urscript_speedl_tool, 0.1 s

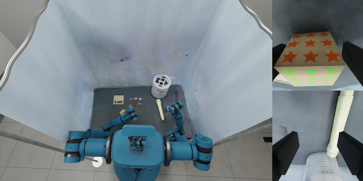R 328 1258 528, -4 96 26, -99 0 -15, 54. L -118 1344 514, -25 94 23, -66 0 -75, 72. Camera 1382, 0 86 51, 100 0 0

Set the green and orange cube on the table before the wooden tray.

speedl(in_tool([0.000, 0.000, 0.000, 0.00, 0.00, 0.00]), a=5) # right
rq_move(63) # right
speedl(in_tool([-0.037, 0.003, -0.115, 0.00, 0.00, 0.00]), a=5) # left
rq_move(0) # left
